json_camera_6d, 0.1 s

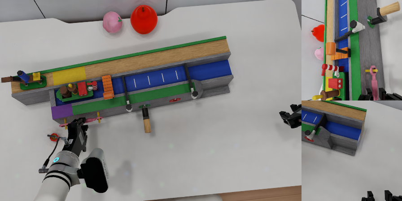R 346 28 778, -18 -6 98, 85 -50 13, 28. L -183 65 844, 6 -52 85, 15 85 51, 19. Camera 932, 0 -25 -97
{"right": {"position": [0.346, 0.028, 0.778], "rotation": [-0.487, -0.862, -0.139, 0.854, -0.503, 0.129], "gripper": 0.028}, "left": {"position": [-0.183, 0.065, 0.844], "rotation": [0.987, -0.096, -0.132, 0.150, 0.848, 0.509], "gripper": 0.019}}

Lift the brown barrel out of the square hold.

{"right": {"position": [0.346, 0.028, 0.778], "rotation": [-0.488, -0.861, -0.140, 0.854, -0.505, 0.128], "gripper": 0.028}, "left": {"position": [-0.187, 0.073, 0.828], "rotation": [0.987, -0.098, -0.127, 0.148, 0.861, 0.486], "gripper": 0.018}}
